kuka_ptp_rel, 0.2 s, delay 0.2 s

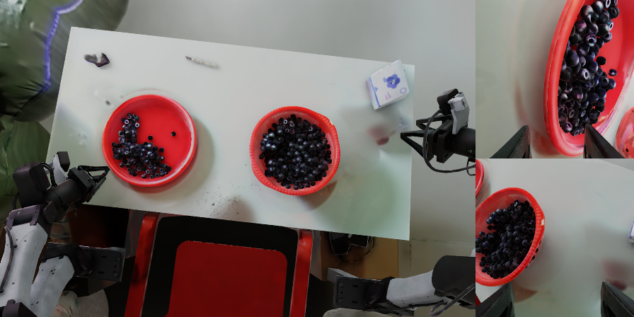R joints -17 106 103 -77 -47 -46, 394 -378 237, 33 67 -67, 63 -68 -38, 62. L joints 19 58 20 -23 39 -41, 234 361 61, 56 -47 -68, 52 -44 73, 38. Camera 143 -10 1060, 17 2 -98, 11 -99 0

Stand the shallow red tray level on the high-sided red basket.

R: PTP_REL {A1 0.02, A2 -0.19, A3 -0.22, A4 0.06, A5 -0.12, A6 0.32}
R: GRIP(61.2)
L: PTP_REL {A1 0.26, A2 0.13, A3 0.19, A4 -0.25, A5 0.13, A6 0.29}
L: GRIP(38.1)
